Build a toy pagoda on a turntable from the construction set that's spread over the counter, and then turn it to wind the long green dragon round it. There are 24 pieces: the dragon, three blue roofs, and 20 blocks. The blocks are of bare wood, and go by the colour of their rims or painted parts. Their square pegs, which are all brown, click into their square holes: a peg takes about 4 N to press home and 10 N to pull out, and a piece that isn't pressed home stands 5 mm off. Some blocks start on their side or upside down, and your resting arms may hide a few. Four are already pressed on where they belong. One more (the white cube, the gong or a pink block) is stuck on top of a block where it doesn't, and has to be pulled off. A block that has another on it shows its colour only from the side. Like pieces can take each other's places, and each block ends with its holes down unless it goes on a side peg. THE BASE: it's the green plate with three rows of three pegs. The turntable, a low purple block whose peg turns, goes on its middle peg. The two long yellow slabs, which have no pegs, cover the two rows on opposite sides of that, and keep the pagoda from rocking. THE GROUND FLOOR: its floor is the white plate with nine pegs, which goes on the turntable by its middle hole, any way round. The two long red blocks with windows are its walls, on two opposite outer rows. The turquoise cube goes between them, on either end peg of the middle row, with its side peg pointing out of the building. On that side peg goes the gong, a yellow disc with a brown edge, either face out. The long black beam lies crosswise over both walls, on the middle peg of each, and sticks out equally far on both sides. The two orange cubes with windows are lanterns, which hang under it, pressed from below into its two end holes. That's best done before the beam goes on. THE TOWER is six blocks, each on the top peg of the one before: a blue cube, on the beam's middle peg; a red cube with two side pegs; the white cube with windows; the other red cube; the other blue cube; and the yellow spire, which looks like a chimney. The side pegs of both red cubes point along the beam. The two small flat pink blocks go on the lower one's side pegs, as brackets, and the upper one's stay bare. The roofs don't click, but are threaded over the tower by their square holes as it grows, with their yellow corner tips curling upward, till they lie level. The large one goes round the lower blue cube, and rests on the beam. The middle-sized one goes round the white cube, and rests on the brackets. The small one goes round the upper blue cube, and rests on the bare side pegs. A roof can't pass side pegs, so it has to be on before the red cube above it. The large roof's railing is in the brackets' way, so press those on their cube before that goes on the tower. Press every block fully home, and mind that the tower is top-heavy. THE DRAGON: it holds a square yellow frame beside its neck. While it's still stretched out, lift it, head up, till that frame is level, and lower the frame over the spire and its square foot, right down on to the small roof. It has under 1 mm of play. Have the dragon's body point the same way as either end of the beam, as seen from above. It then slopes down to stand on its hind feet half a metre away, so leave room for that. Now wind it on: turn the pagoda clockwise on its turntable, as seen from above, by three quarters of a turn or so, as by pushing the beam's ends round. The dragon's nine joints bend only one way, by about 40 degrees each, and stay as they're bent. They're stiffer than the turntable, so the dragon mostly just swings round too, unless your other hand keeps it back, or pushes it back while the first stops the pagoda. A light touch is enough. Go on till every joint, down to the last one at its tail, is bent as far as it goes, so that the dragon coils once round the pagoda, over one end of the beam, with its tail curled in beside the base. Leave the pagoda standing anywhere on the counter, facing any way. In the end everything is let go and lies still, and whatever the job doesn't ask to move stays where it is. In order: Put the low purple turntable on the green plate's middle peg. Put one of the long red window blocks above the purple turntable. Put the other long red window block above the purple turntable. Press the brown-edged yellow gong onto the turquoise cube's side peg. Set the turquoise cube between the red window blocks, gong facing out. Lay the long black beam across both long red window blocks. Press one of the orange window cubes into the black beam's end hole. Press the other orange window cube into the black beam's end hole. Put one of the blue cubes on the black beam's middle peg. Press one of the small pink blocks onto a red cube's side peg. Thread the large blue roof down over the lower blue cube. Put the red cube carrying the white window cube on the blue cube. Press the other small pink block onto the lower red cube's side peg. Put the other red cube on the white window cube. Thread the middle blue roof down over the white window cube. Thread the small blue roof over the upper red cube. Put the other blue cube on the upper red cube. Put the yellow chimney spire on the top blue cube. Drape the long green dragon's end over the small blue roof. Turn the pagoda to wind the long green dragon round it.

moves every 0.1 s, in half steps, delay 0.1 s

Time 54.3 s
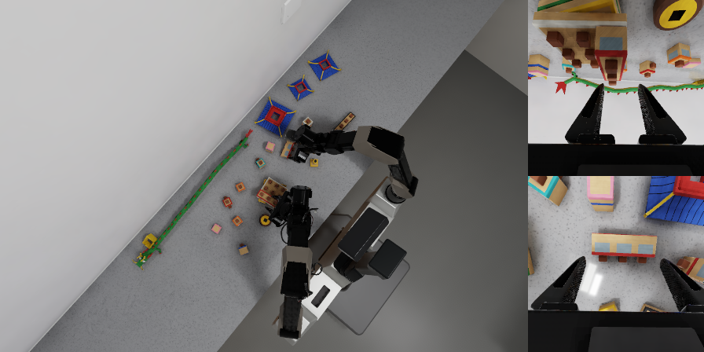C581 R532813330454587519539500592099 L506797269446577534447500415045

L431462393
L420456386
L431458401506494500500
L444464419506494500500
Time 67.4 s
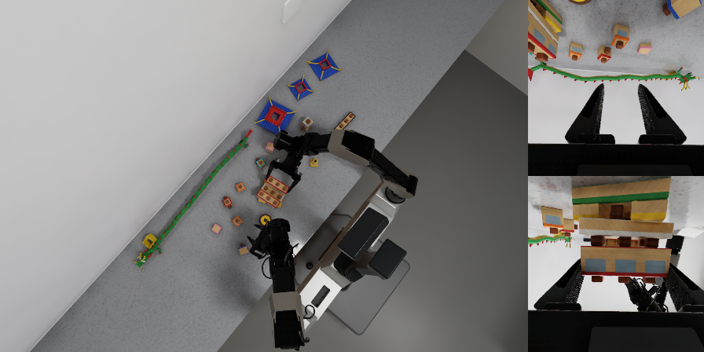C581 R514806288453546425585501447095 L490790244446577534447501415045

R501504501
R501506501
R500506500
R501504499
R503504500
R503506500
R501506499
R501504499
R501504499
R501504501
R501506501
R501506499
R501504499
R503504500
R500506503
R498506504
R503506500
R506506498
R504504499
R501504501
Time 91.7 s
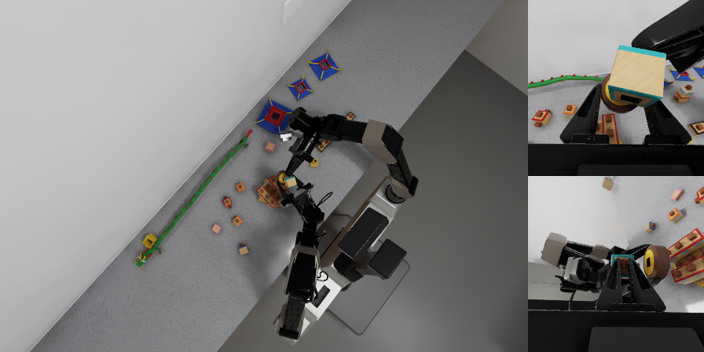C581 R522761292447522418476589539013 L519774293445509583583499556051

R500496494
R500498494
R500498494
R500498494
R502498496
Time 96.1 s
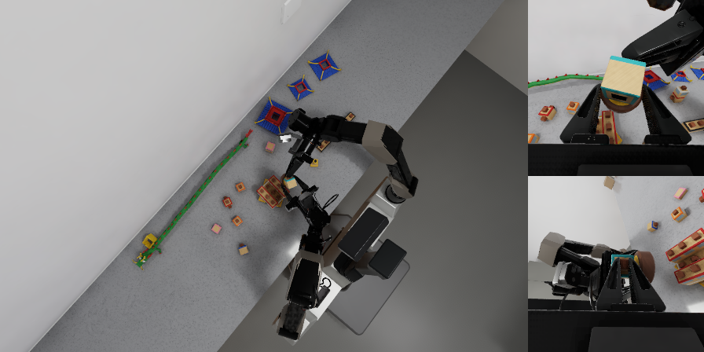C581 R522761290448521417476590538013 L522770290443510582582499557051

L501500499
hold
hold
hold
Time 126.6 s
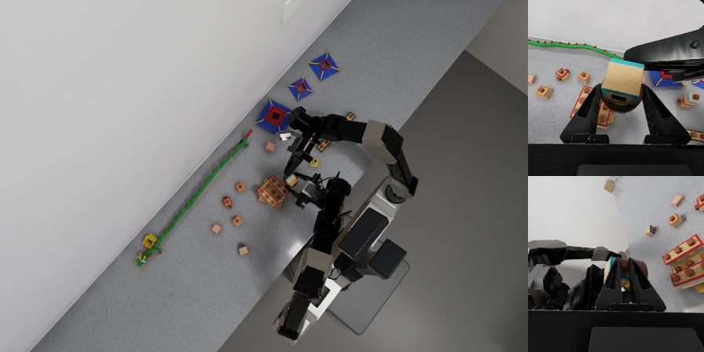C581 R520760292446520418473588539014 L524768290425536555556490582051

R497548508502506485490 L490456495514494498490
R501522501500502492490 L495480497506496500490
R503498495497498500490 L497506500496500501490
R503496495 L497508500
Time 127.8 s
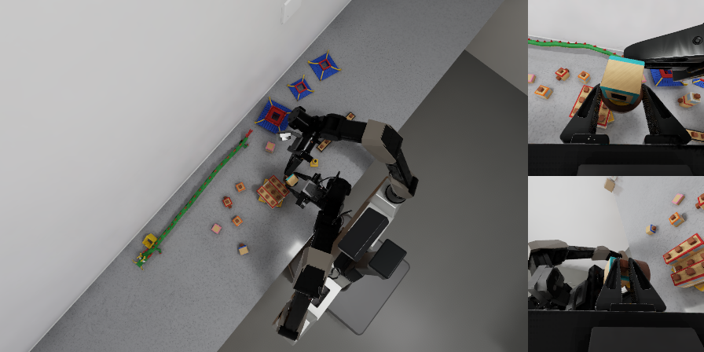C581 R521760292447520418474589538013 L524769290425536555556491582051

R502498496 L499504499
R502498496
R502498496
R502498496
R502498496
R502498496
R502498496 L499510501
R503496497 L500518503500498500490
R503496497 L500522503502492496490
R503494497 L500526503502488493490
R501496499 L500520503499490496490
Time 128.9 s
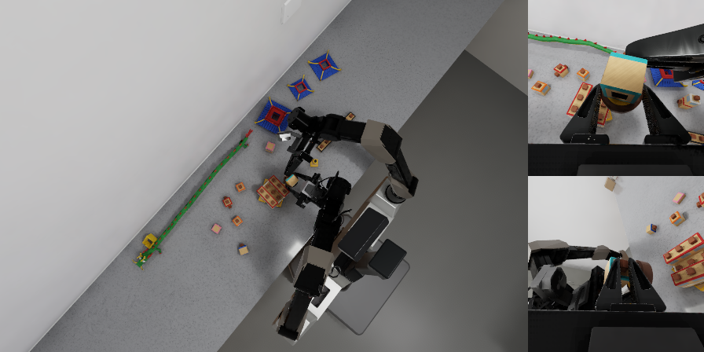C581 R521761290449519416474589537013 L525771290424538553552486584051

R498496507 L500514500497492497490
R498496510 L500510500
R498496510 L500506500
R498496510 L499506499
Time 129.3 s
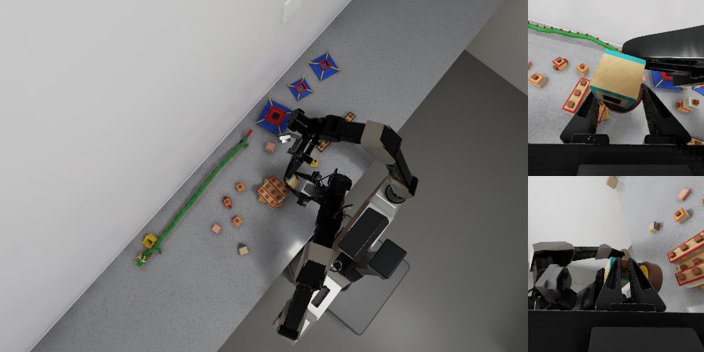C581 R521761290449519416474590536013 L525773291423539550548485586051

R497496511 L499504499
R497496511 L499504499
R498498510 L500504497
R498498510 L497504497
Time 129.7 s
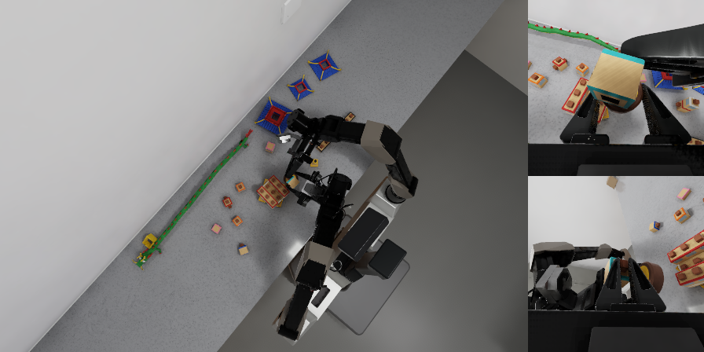C581 R521761290449519416474590536013 L525773291423539550548485586051

R498498510 L497504497
R498498510 L500504497
R498498510 L500504497
R498498510 L500504497
R498498510 L500504497
R498498510 L500504497
R498498510 L500502492494498502490
R498498510 L502502485490498501490
R498496507 L507502483489498499490
R500496506 L507502483489498499490
R500498503 L509502492491500502490
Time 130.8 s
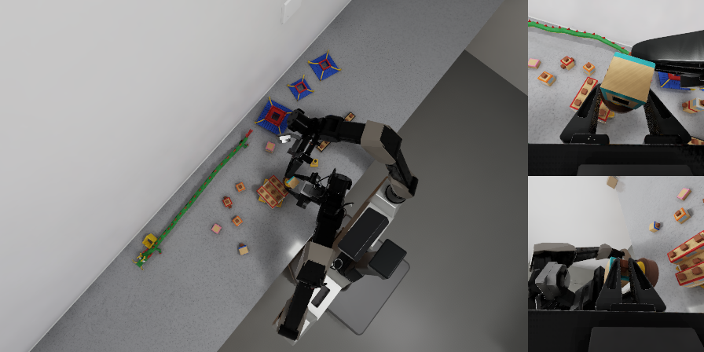C581 R521761290449519416474590536013 L524772287421542545545489589051

L509506498
L509508498
R500498503 L506506498
R500498503 L504504496
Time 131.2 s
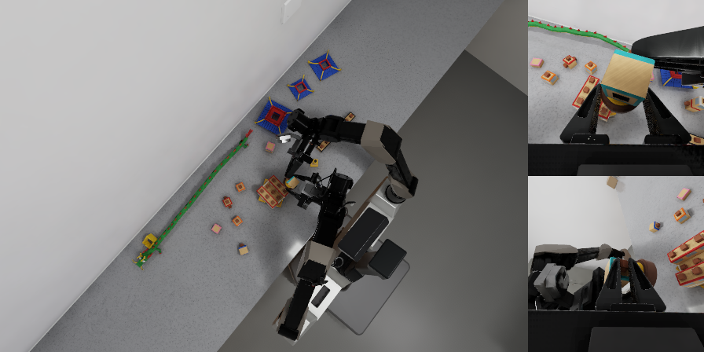C581 R521760290449519416474589536013 L524772288421542545545490589051

L504504496
L504502496
L504502496
L506502498
L506502498
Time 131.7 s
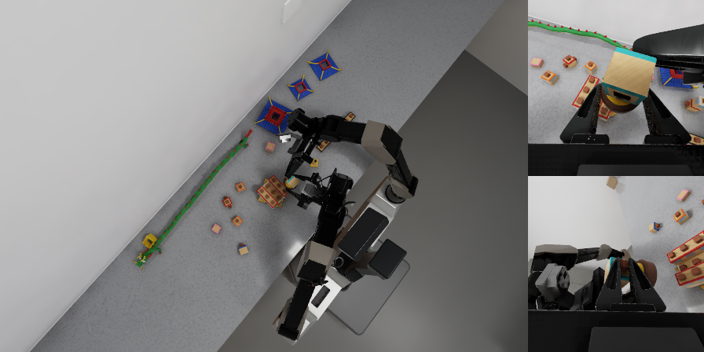C581 R521760290449519416474589537013 L524772287421542545545490589051

L506504498
L503504497
L503504497
L503502497
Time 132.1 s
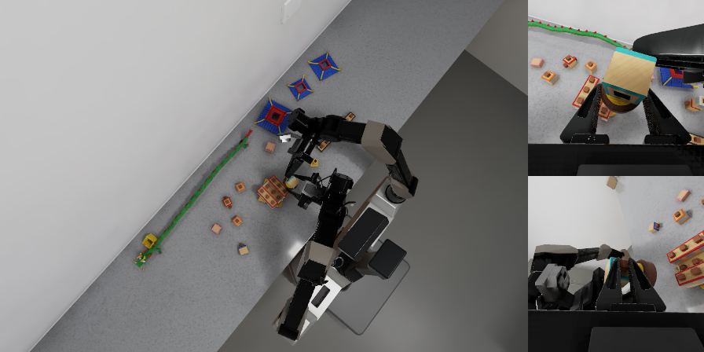C581 R521760290449519416474589537013 L524772288421542545545490589051

L504502496
L504502496
L504498499
L506492500
L504488499
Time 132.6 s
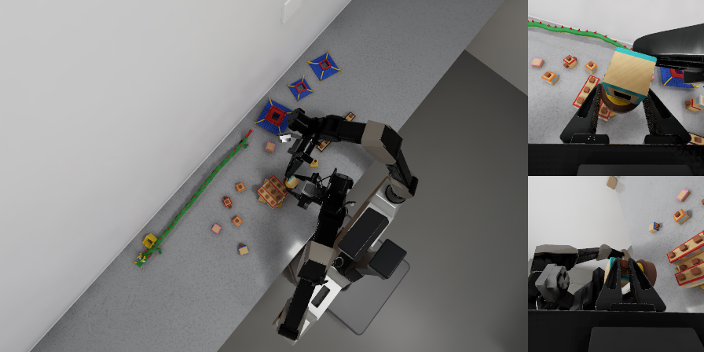C581 R521760290449519416474589537013 L524771288421542545545490589051

L506490498
L507494496
L507496496
L504496499
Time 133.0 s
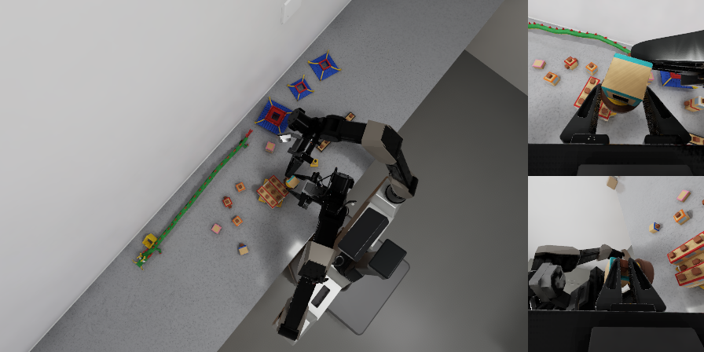C581 R521760290449519416473589537013 L524770288421543544545491589051

L500494500
L500494497
L502496493
L506496492
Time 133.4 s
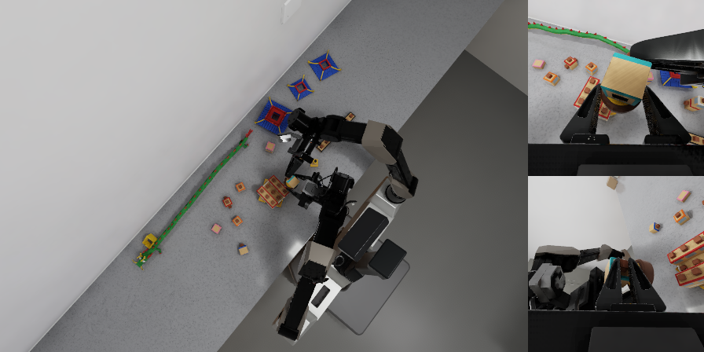C581 R521760290449519416473589537013 L525770288421543545545491589051

L509496492
L507496496
L503494500
L501496501
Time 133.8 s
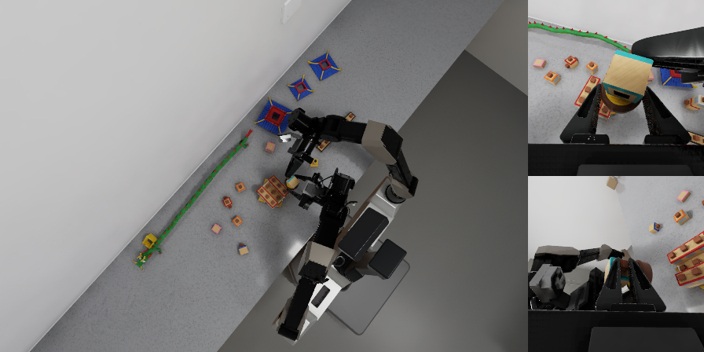C581 R521760290449519416473589537013 L525770287421543545545491589051

L500496500
L500496497
L501496499
L501496499
L500496497
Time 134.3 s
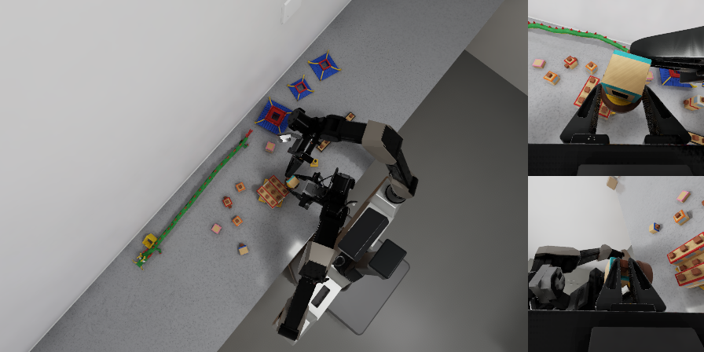C581 R521760290449519416473589537013 L525770288422543545545491589051

L500496497
L500496497
L500496497
L500496497
L500496497
L500496497
L502496496
L500494500504500507490
L497492505509498510490
L496492504508500506490
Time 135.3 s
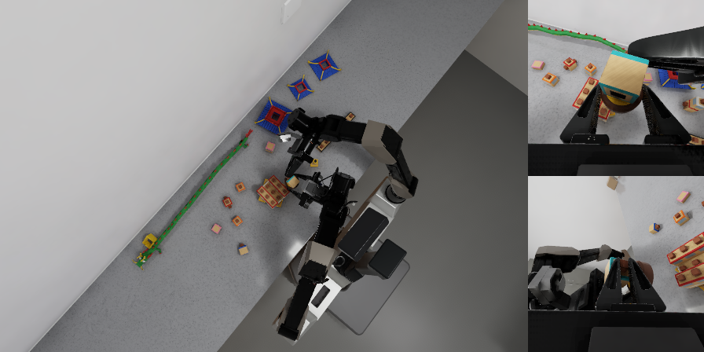C581 R521760290448519416473589537013 L525770288420540545545490589051

L499494501
L496494496
L495494491
L499494490
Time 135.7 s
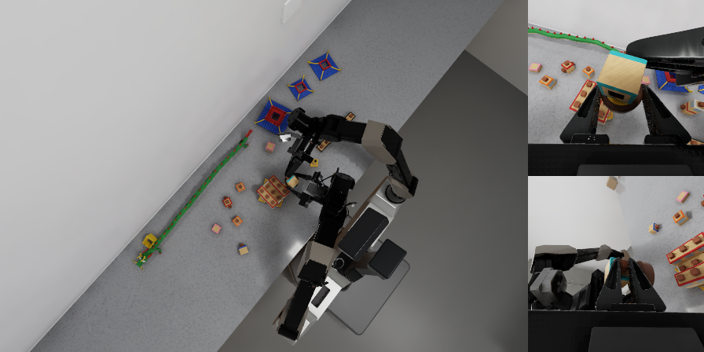C581 R521760290448519417473589537013 L525770289420538547546488588051

L505492490
L506494498
L507494502
L503496503
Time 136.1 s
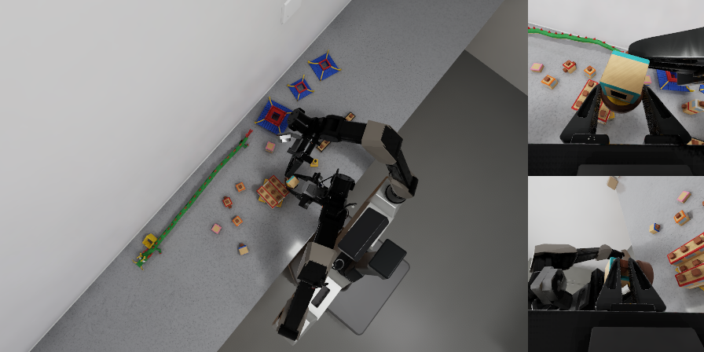C581 R521760290449519416473589537013 L525770288420538546546490588051

L500498500
hold
L500496497
L500496497
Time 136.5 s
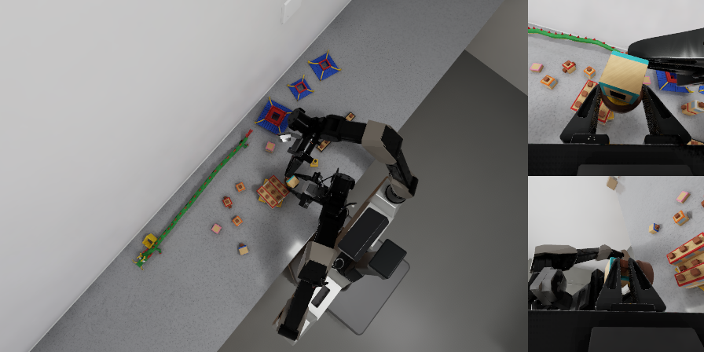C581 R521760290448519417473589537013 L525770288420537546546489588051

L500496497
L500496497
L500496497
L500496497
L500496497
L500494497
L500494497
L499496499
L500496497
L500496497
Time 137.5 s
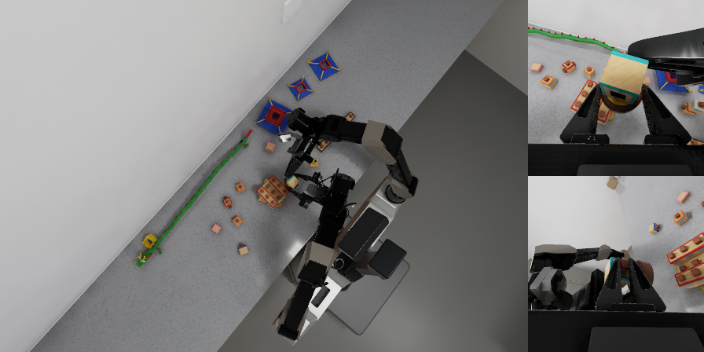C581 R521760290448519416473589537013 L525770288420537546546489588051

L502498496
L506498495499498501490
L506496498
L505496506
R498502504 L500498506
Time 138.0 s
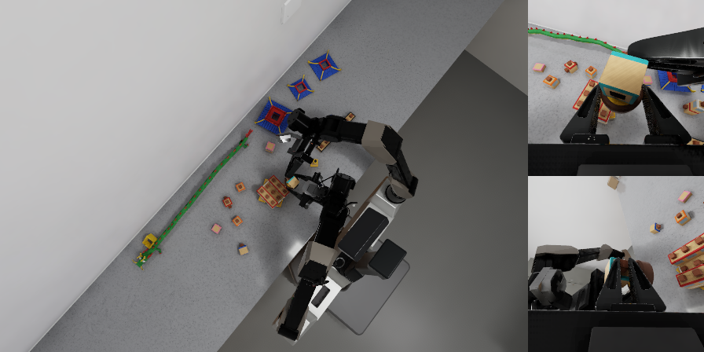C581 R521759290449519416473589536013 L525770288419538545545491589051

L496498504
L497498497
L498496491
L502494493
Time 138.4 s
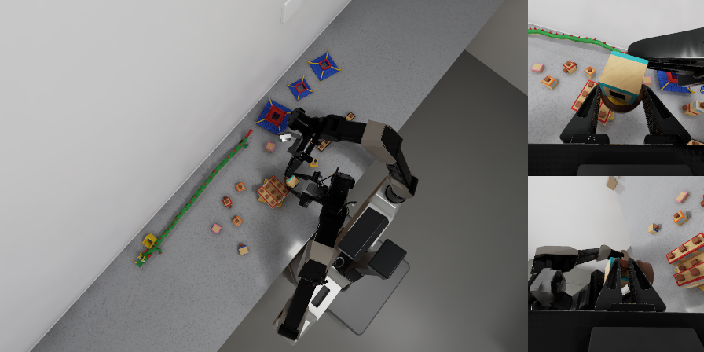C581 R521760290448519417473589537013 L525770288419538546545489589051

L503492497
L503494500
L503496500
L503498500
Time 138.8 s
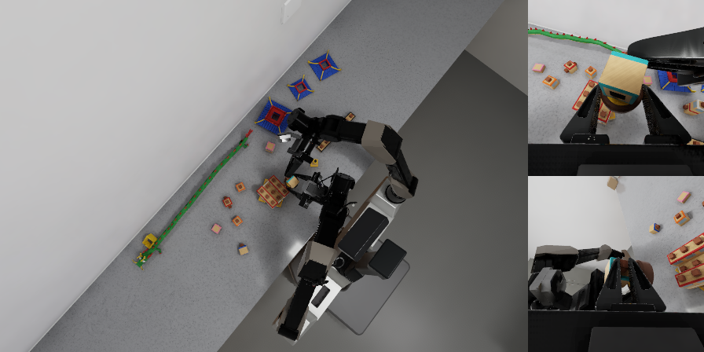C581 R521760290449519416473589537013 L525770288419538545545490589051

hold
L501496499
L501496499
L501496499
L501496499
L501496499
L501498499
L501498499
L503498500
L503496500
L506496498
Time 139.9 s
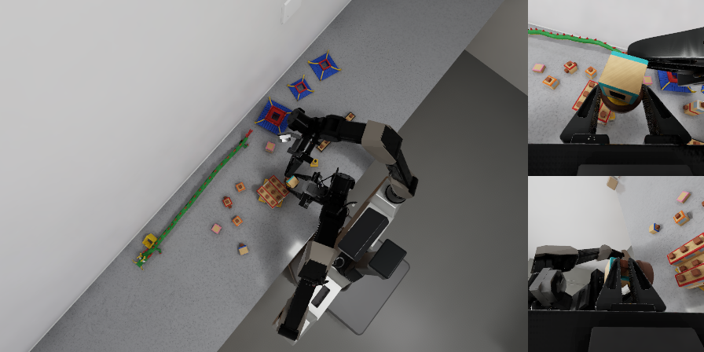C581 R521759290448519416473589537013 L525770288419538545545490589051

L507498496
L506498500
L501496504
L497496503
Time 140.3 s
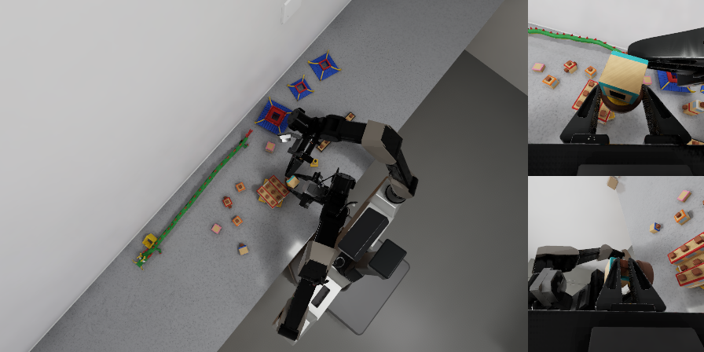C581 R521760290449519416473589536013 L525770288419538545545490589051

L494498500
L495498494
L496498490
L499496496
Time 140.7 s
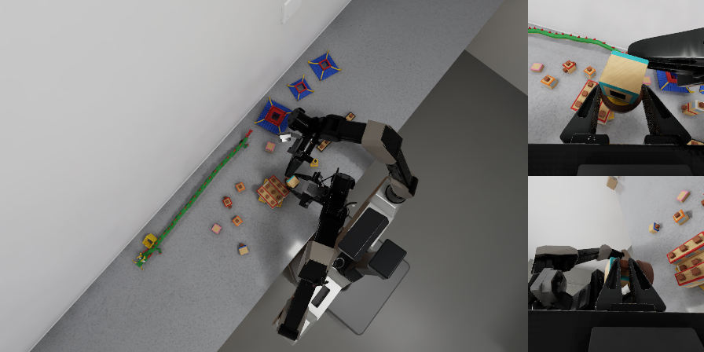C581 R521760290449519416474589537013 L525770288419538546545490589051

L500492500
L503494503
L501496501
L501496501
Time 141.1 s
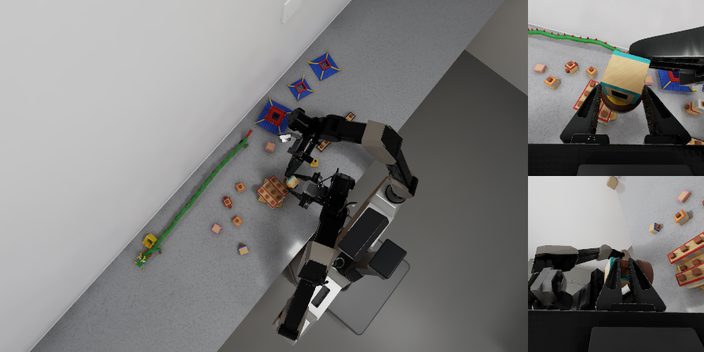C581 R521760290449519416473589536013 L525770288419538545545491589051

L501496501
L501496501
L500496500
L500496500
L500496500
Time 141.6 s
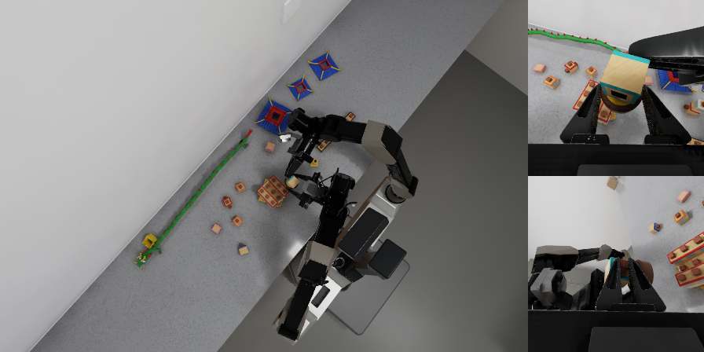C581 R521760290449519416473589537013 L525770288419538545545491589051

L500496500
L500496500
L501496499
L500496500
L500496500
L504496502
L507496505
L502496506
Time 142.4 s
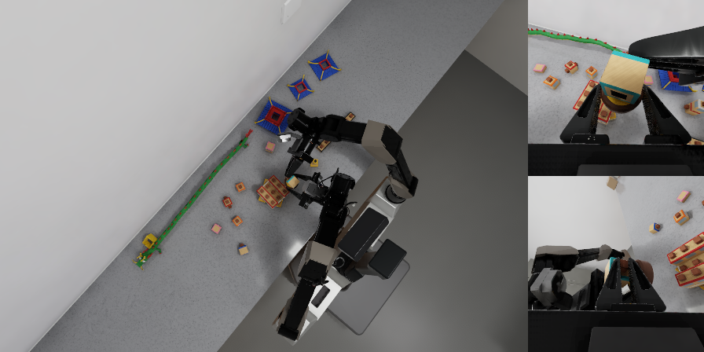C581 R521760290449519416473589537013 L525770288419538545545491589051

L498496504
L497496497
L498496491
L502496493
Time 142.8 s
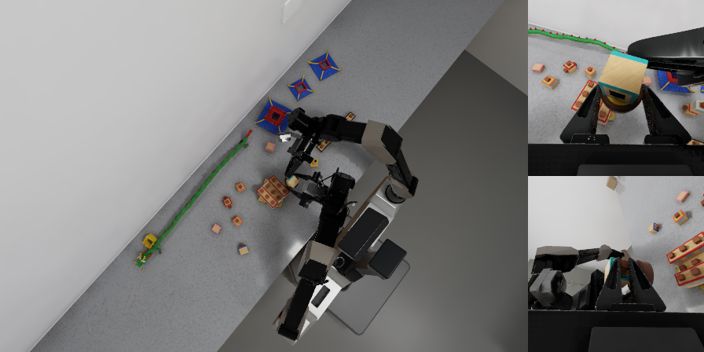C581 R521760290449519416474589537013 L525770288419538545545490589051

L506494495
L504494499
L501496501
L500496503
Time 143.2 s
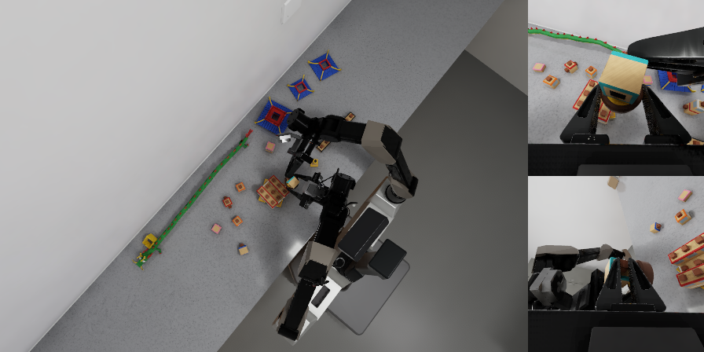C581 R521760290449519416473589536013 L525770288419538545545490589051

L501496501
hold
hold
hold
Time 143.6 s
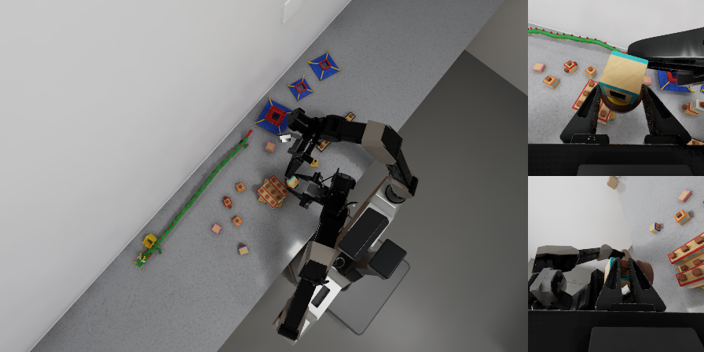C581 R521759290449519416473589536013 L525770288419538545545490589051

L503498497
L506498495
L506496500
L504496504
L500496503
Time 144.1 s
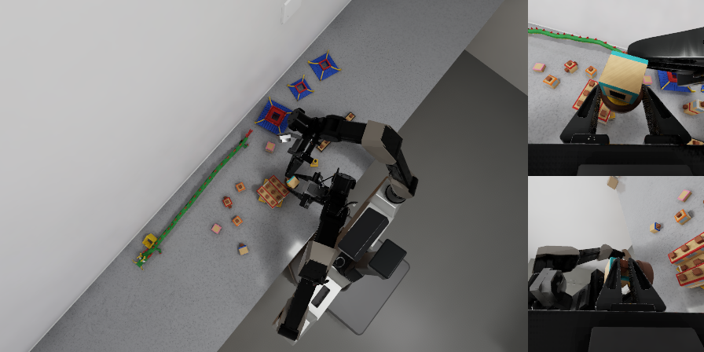C581 R521759290449519416473589536013 L525770288419538545545491589051

L496496501
L498496494
L499496490
L500496494
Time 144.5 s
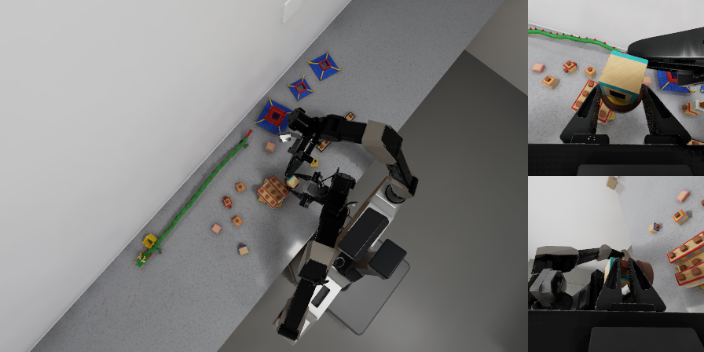C581 R521760290449519416474589537013 L525770288419537545545490589051

L501494499
L503494500
L503496500
L501496499
